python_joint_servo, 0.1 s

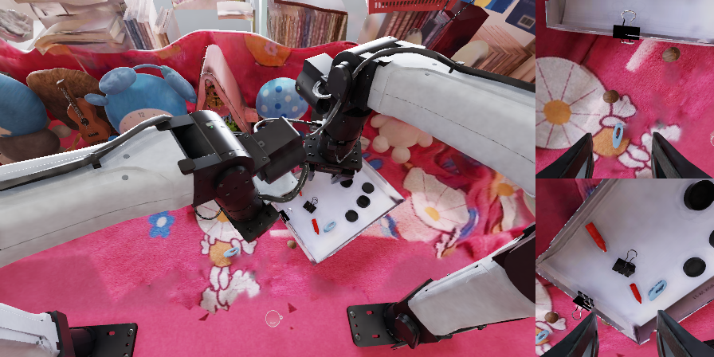R joints 26 99 86 -78 -1 40, 274 -171 132, -3 0 -100, -24 -97 1, 44. L joints -60 106 90 -65 1 -5, 191 -25 120, 6 -16 -99, -82 -57 4, 43. Camera 35 -26 547, 50 -7 -86, -7 -100 4
right.servo_j([0.460, 1.729, 1.494, -1.364, -0.011, 0.700])
right.gripper.move(0.044)
left.servo_j([-1.039, 1.845, 1.578, -1.132, 0.023, -0.084])
left.gripper.move(0.043)

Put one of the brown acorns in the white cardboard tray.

right.servo_j([0.561, 1.717, 1.512, -1.369, -0.005, 0.702])
left.servo_j([-0.975, 1.703, 1.483, -1.180, 0.044, -0.014])
left.gripper.move(0.047)
